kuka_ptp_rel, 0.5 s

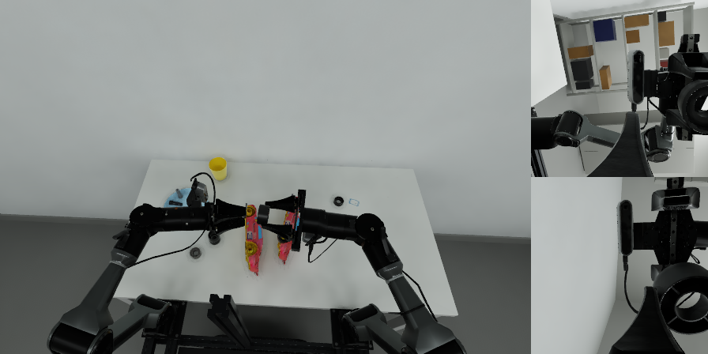R joints 23 63 -59 83 60 89, 168 -29 432, 12 99 -6, -99 12 -10, 46. L joints -13 62 -56 -86 68 5, 176 42 405, 13 -99 -10, -11 -12 99, 65. Camera -134 -39 1023, 57 3 -82, 5 -100 -1

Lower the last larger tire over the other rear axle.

R: PTP_REL {A1 0.40, A2 -0.07, A3 0.13, A4 -0.01, A5 -0.42, A6 -0.02}
R: GRIP(35.7)
L: PTP_REL {A1 -3.08, A2 -0.31, A3 0.27, A4 -4.54, A5 -2.99, A6 0.43}
L: GRIP(65.6)
